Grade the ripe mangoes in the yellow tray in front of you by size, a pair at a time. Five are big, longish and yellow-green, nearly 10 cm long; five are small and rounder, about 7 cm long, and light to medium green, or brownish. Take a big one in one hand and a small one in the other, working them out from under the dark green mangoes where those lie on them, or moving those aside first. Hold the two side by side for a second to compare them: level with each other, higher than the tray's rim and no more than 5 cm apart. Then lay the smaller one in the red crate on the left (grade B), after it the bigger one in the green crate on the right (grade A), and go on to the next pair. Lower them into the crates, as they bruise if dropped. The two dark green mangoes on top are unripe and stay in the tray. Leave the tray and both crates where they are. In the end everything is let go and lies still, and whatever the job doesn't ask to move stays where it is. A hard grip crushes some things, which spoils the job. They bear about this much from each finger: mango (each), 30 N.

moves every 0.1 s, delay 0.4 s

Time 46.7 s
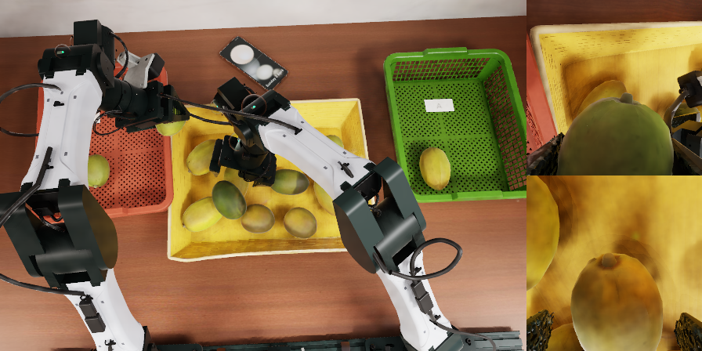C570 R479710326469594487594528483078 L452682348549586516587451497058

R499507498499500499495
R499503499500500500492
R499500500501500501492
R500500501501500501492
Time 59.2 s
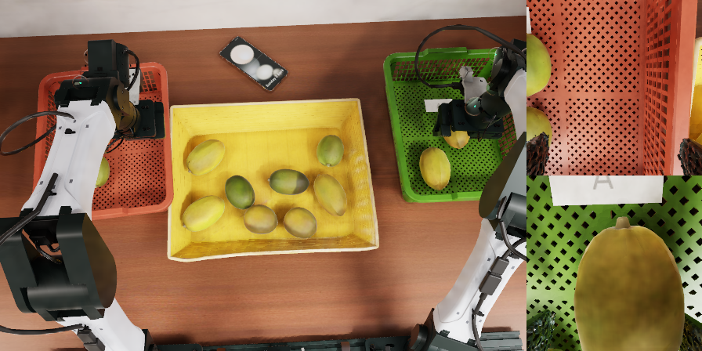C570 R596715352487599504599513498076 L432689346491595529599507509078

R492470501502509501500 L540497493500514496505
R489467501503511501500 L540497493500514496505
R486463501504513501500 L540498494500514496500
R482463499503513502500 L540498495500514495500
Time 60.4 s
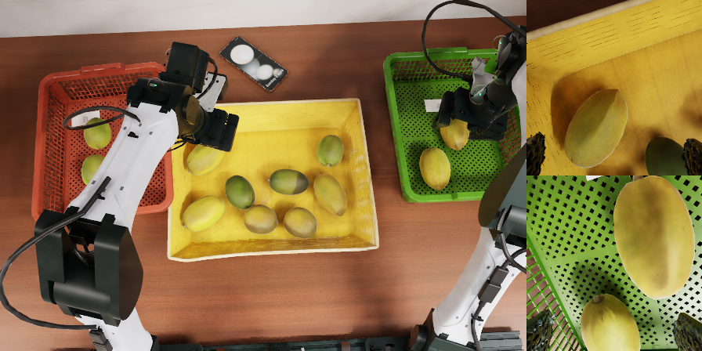C570 R590701348483599502595517474076 L469689344514595528595494471083

R473482490500514505500 L541503498499515496500
R473482491500514505500 L541503497499515496500
R472481493500515504505 L544503497499516496500
R470482493500515505505 L546503497498516495500
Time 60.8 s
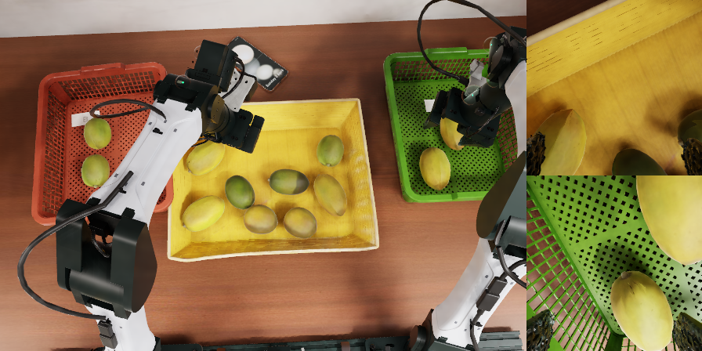C570 R583698345480598502590519461076 L482689345522594526591491459083

R470483492500516505500 L548504497498517495500
R475485493500513504500 L538504497499514496500
R477485494500513504500 L534504496499513496500
R479486495501511504500 L530503497499512496500
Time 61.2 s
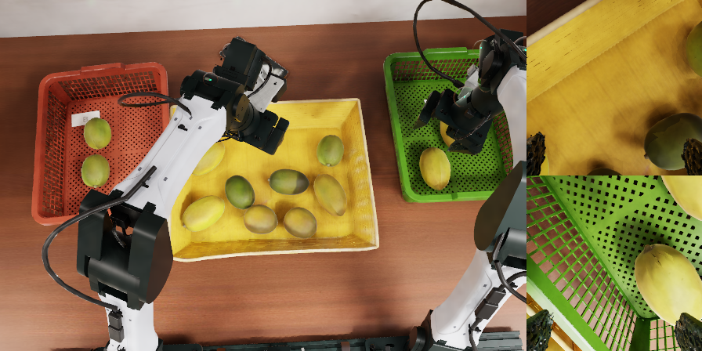C570 R577695342477597503583521449079 L495689345528593523584487447083

R482487495501509503500 L526502498499510497500
R483488495500510503500 L522504496498511497505
R484488495500511504500 L519504496498513496505
R484488494500512504500 L517503497499514496500
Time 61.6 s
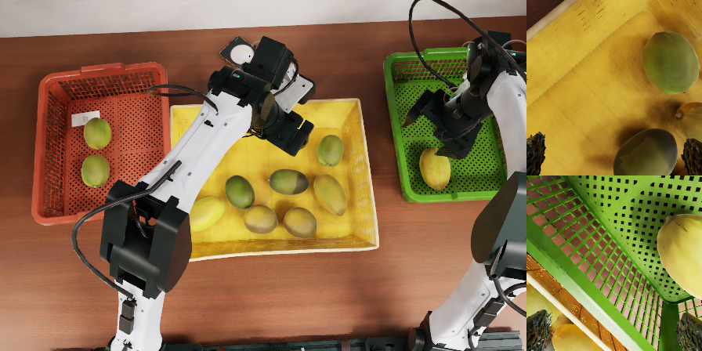C570 R570693340474597505575523438080 L506690345535592518576484437083

R483488494500513504500 L517504496499515495500
R486488496501509503500 L513503496499512496500
R487489496500509503500 L513503496499512496500
R487490496500509503500 L514503496499513496500
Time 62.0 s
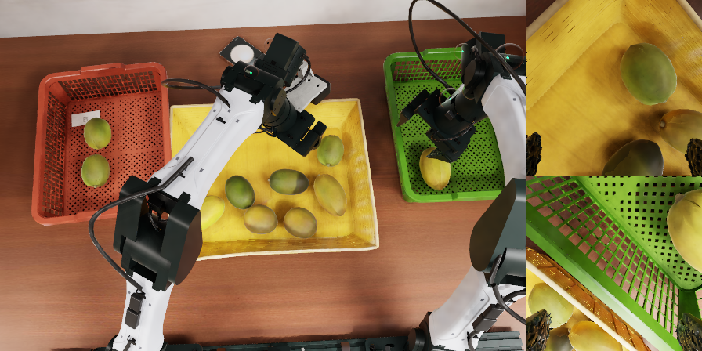C570 R567692339473596506568524431080 L512690345539591514570481431087

R487490496501508503500 L513503497499512497500
R486489495501507503500 L513504496499511497500
R486488495501507503500 L514504496499510497500
R487489495501506503500 L513504496499509497500
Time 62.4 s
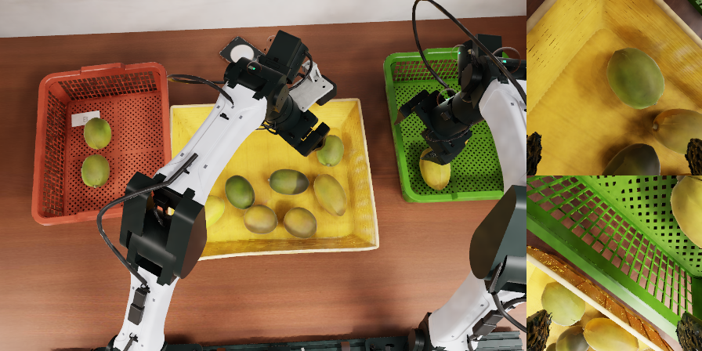C570 R565691339471595508560524424080 L515690345543590510562479425087

R489491496501504502500 L511504496499507497500
R491492497 L508504496499506498500
R493492497 L506504496499505499500
R493492497 L506504496499504499500
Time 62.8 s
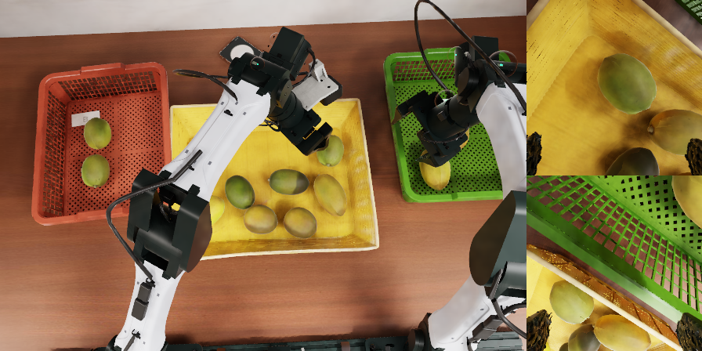C570 R562690338470595510553525419080 L517690345545589507556478420087

R493492497 L505504496499503499500
R494493498 L505504497
R497496499 L503503498
L501502499
